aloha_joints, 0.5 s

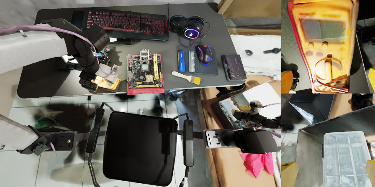R joints -81 158 76 -30 -44 -101, 161 -662 -197, 64 38 -66, 29 -92 -25, 86. L joints -38 111 84 -66 0 69, 279 188 70, -3 2 -100, -96 28 4, 93. Camera 56 5 547, 29 -2 -96, -1 -100 1
[-0.656, 1.929, 1.474, -1.152, 0.001, 1.205, 0.99, -1.408, 2.749, 1.324, -0.532, -0.772, -1.756, 0.91]

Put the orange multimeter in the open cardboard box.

[-0.606, 1.802, 1.511, -1.269, 0.019, 1.173, 1.00, -1.400, 2.619, 1.077, -0.094, -0.736, -1.332, 0.73]
